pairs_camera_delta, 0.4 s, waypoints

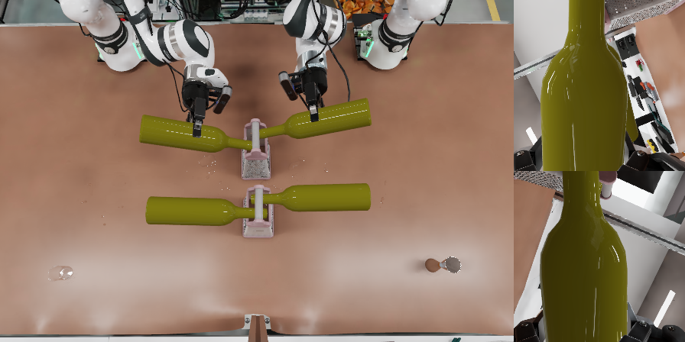R -177 -82 854, 1 95 -31, 40 -29 -87, 77. L 173 -127 866, 2 95 -31, 40 28 87, 77. Camera 1061, 0 -31 -95

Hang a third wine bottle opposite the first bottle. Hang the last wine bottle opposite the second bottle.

R: position x=+20 y=+6 z=+18 rotation rx=+0.0 ry=+0.6 rz=-0.3 grip=-41 | L: position x=-24 y=+6 z=+21 rotation rx=-0.3 ry=-1.0 rz=+0.5 grip=-40
